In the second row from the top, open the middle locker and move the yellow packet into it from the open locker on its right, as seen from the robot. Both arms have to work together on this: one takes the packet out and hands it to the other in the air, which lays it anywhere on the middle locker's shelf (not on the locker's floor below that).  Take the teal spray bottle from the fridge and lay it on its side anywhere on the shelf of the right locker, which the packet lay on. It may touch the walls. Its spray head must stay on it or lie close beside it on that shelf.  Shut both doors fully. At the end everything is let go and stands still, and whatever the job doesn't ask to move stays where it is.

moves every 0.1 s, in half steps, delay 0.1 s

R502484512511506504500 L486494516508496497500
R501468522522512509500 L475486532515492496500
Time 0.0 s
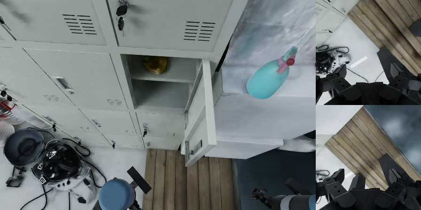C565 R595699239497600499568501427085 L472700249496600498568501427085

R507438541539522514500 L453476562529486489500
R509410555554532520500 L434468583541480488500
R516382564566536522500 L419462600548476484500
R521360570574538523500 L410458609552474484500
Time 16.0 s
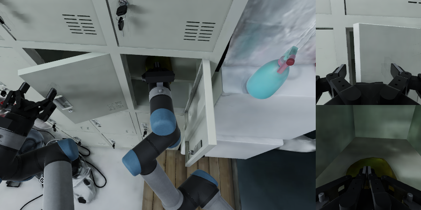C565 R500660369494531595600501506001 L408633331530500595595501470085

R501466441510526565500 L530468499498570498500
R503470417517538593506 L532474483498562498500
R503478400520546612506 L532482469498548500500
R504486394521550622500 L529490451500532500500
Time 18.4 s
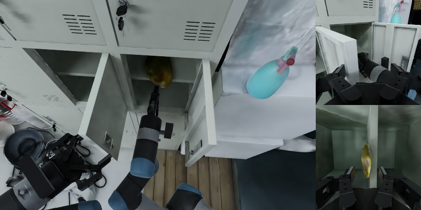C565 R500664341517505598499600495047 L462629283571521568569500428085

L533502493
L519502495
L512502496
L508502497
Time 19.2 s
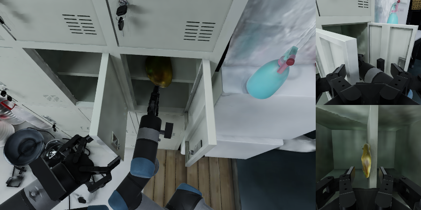C565 R500664341517505598499600495047 L469629282571521567568500427085

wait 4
R505500521 L479488485494494491500
R510502541 L461476468489486480500
R513502557 L432458444478476461500
R514504565 L413442425469466446500
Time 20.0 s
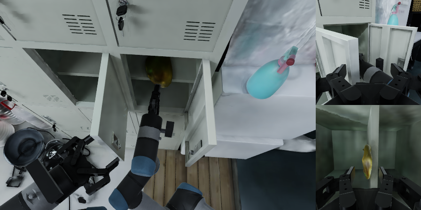C565 R500664343517505598499600495047 L467628280571520568570496428085

R512504561 L426434427461464431491
R511504557 L447432433457466420491
R507504541500500498460 L474432447454468412483
R504502528500500498460 L494434460453472408483
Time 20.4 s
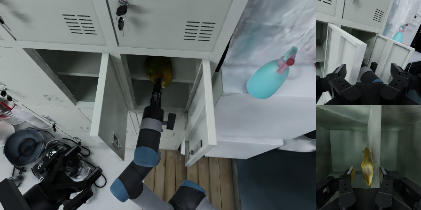C565 R502664350517505598499600495047 L458621272565513575574467441081

R501502516500500498460 L507436469453474406482
R499502508 L514436473453476404484
R499502504500500500464 L516436475454476402482
R498502502500500500478 L519436477454476402484
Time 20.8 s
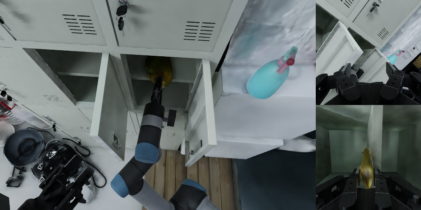C565 R503664353517505598499600495018 L459613267559504581560431460065

R498486500500500500487 L520424487452478402486
R498470500500500500487 L524412496451480405487
R499450466500498500487 L524406510456486416494
R499434431502496500490 L524402523461492429495
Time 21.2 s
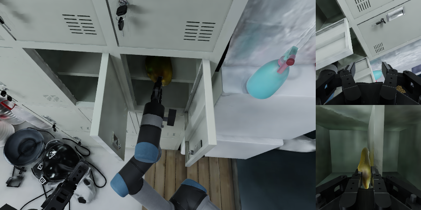C565 R503663353517505598499600495014 L461604266552498586529406480050

R500432383502492500490 L517424520474496451500
R499434342504490499490 L511446517483498470500
R501438314504488499490 L506468511491500483500
R501446299504486499490 L503482508497500492500
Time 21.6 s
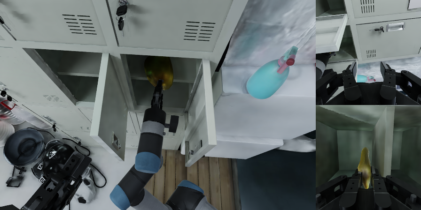C565 R503654342514504599500600496014 L464595268549498587507400493047

R500452292504486499490 L501490504
R499452290506484499490 L501494504
R497436300506480499490 L498496502
R493416311506476499490
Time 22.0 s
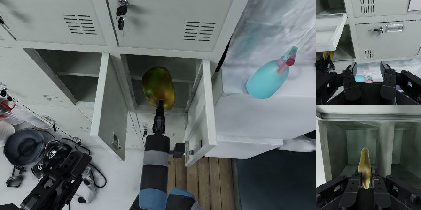C565 R503648320509502600500600498014 L464594268549497587504400495047

R486382344508470499490
R480350374508466501490
R476324411508460501490
R472306436508458501490
